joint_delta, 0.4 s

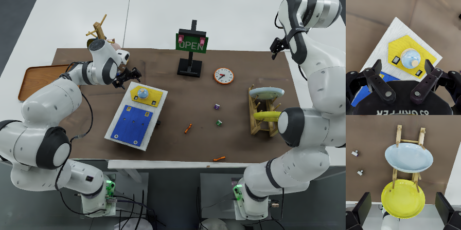R joints -2 2 -7 -84 -1 78 -10, 513 -494 370, -16 1 -99, 3 -100 -1, 88. L joints -21 -11 -3 -132 -16 130 -30, 493 234 175, 10 -23 -97, 35 -90 25, 88. Camera -168 -4 1145, 44 1 -90, 2 -100 0

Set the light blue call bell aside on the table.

L466588443614645390460500
